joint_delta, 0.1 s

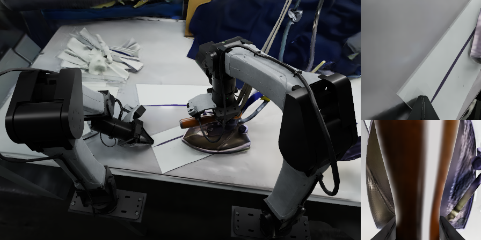R joints 33 104 84 -75 6 -77, 271 -72 112, -2 -13 -99, 94 34 -6, 33. L joints 13 95 32 -34 48 15, 210 151 13, 9 -74 -66, -1 -67 75, 0. Camera -119 4 704, 52 7 -85, 14 -99 0

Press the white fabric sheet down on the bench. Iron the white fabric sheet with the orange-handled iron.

R505495480536520497467 L499508496537467500500
